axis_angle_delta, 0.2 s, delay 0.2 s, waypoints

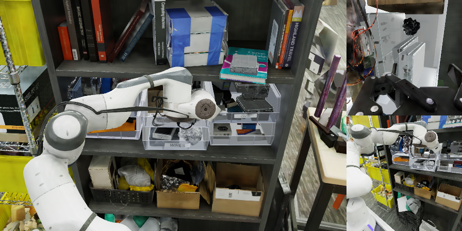R 772 -188 607, 92 16 -36, 35 5 93, 87. Camera -408 -273 1285, 82 12 -56, 15 -99 0

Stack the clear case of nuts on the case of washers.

position: 0.1 0.1 -0.1; rotation: -0.85 -0.13 -0.50 0.3; gripper: 8.8
